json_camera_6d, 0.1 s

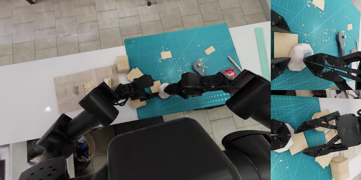R 156 2 667, -59 12 80, 4 -98 17, 0. L 98 -14 706, 69 -11 72, 32 93 -17, 58. Camera 719, 0 -18 -98
{"right": {"position": [0.156, 0.002, 0.667], "rotation": [-0.807, -0.133, -0.576, 0.038, -0.984, 0.174], "gripper": 0.000}, "left": {"position": [0.098, -0.014, 0.706], "rotation": [0.651, -0.345, -0.677, 0.319, 0.933, -0.168], "gripper": 0.058}}

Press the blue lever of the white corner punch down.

{"right": {"position": [0.157, 0.002, 0.669], "rotation": [-0.810, -0.137, -0.571, 0.041, -0.983, 0.178], "gripper": 0.001}, "left": {"position": [0.098, -0.014, 0.706], "rotation": [0.651, -0.345, -0.676, 0.319, 0.933, -0.169], "gripper": 0.054}}
